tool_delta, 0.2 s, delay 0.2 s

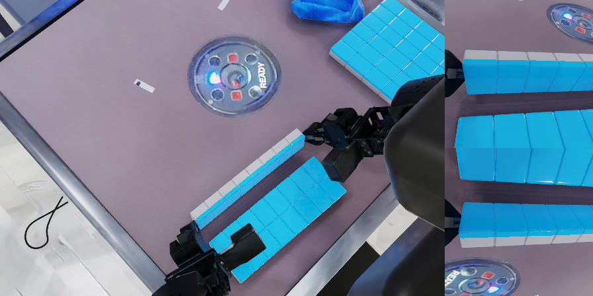R 187 924 366, -60 75 26, -50 -61 62, 0. L -64 923 161, -13 75 65, 50 61 -61, 0. Camera 972, 0 94 34, 100 0 0

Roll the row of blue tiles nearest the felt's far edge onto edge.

R518483506486505496500 L515518507514504503500
